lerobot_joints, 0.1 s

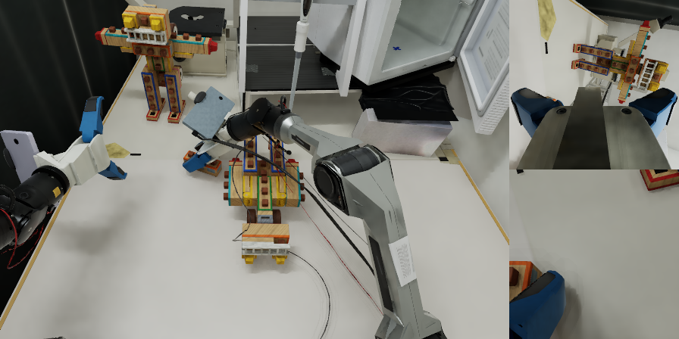R joints 25 133 -107 43 34 71, 502 96 26, 29 65 -71, 92 -40 1, 53. L joints 4 70 -28 34 -18 12, 421 248 175, 94 -12 -33, 35 13 93, 47. Camera -136 -16 705, 66 -5 -75, -3 -100 5
{"right_j1.pos": 24.6, "right_j2.pos": 133.3, "right_j3.pos": -107.1, "right_j4.pos": 42.7, "right_j5.pos": 34.3, "right_j6.pos": 71.3, "right_grip.pos": 37, "left_j1.pos": 3.7, "left_j2.pos": 70.0, "left_j3.pos": -28.0, "left_j4.pos": 34.4, "left_j5.pos": -18.3, "left_j6.pos": 12.4, "left_grip.pos": 33}

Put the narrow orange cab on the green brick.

{"right_j1.pos": 24.6, "right_j2.pos": 133.3, "right_j3.pos": -107.1, "right_j4.pos": 42.7, "right_j5.pos": 34.3, "right_j6.pos": 71.3, "right_grip.pos": 35, "left_j1.pos": 3.7, "left_j2.pos": 70.0, "left_j3.pos": -28.0, "left_j4.pos": 34.4, "left_j5.pos": -18.3, "left_j6.pos": 12.4, "left_grip.pos": 33}
